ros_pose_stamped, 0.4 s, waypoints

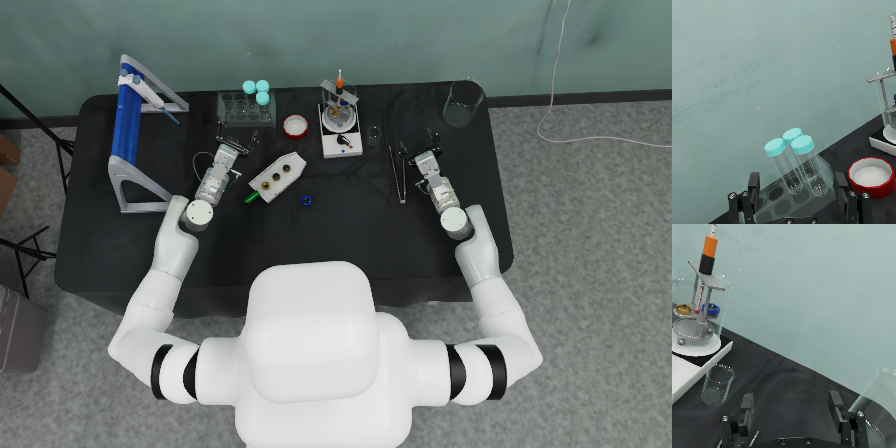R 596 -228 115, 95 30 -9, 32 -87 38, 70. L 610 226 150, 94 -33 -1, -31 -87 -38, 70. Camera -42 -16 1229, 34 0 -94, 0 -100 0
right_pose: {position: {x: 0.5958, y: -0.2280, z: 0.1145}, orientation: {x: 0.693, y: 0.254, z: 0.674, w: 0.028}}
right_gripper: {position: 0.0702}
left_pose: {position: {x: 0.6096, y: 0.2265, z: 0.1496}, orientation: {x: -0.667, y: 0.250, z: -0.702, w: 0.018}}
left_gripper: {position: 0.0702}

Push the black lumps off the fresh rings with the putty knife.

right_pose: {position: {x: 0.5925, y: -0.1984, z: 0.1075}, orientation: {x: 0.704, y: 0.280, z: 0.652, w: -0.006}}
right_gripper: {position: 0.0622}
left_pose: {position: {x: 0.6043, y: 0.2389, z: 0.1337}, orientation: {x: -0.711, y: 0.234, z: -0.663, w: 0.007}}
left_gripper: {position: 0.0622}
